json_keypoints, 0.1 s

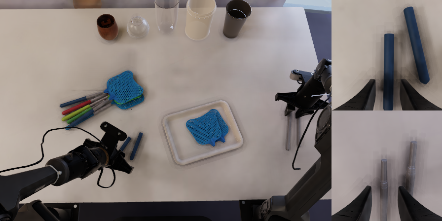R 328 -440 19, -15 5 -99, -23 -97 -1, 29. L 196 141 21, 30 -19 -93, -54 -84 0, 29. Camera 2 -7 858, 38 -1 -93, -1 -100 0
{"right": {"points": [345.4, -446.0, 137.2, 333.6, -416.7, 18.9, 322.3, -464.1, 18.3]}, "left": {"points": [160.1, 164.3, 132.6, 183.0, 120.3, 20.6, 209.6, 161.7, 20.6]}}

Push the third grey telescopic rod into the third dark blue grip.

{"right": {"points": [344.5, -445.2, 130.3, 334.8, -416.3, 11.8, 322.8, -463.0, 11.2]}, "left": {"points": [156.7, 166.0, 123.4, 177.8, 123.7, 10.5, 203.9, 164.4, 10.5]}}
